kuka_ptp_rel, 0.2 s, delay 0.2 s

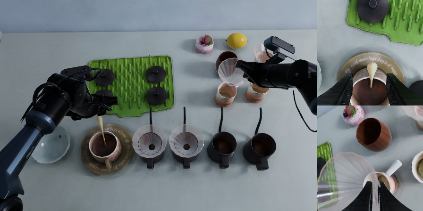R joints 4 102 -77 25 39 6, 449 -208 170, 52 30 -80, -15 -89 -43, 6. L joints -16 88 -67 5 62 -30, 321 240 162, 23 5 -97, 23 -97 0, 40. Camera -1 6 862, 44 6 -90, 5 -100 -4

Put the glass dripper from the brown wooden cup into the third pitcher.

R: PTP_REL {A1 1.18, A2 -5.32, A3 6.35, A4 0.01, A5 -1.36, A6 0.34}
R: GRIP(0.0)
L: GRIP(40.3)
